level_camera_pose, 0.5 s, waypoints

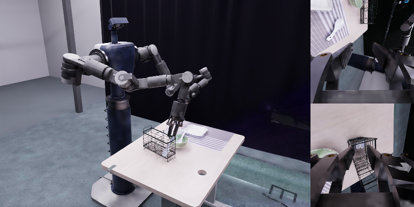R 94 628 1204, -25 95 -18, -78 -31 -55, 30. L 184 590 1657, -72 37 -59, -25 -93 -27, 48. Camera 781, 0 34 94, 100 0 0
R524657551475595482422469445030 L546647664428537441475407473048

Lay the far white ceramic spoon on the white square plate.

R523657550475595482422469445031 L546647664428537441475407473050
